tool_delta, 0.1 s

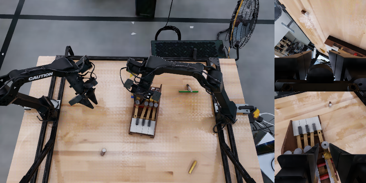R 23 929 375, -28 84 -46, -91 -8 40, 27. L -189 892 341, 56 56 -61, 32 53 78, 32. Camera 1040, 2 91 42, 100 -2 0

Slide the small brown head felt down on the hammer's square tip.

R500500490500500500499 L505481530501524534499
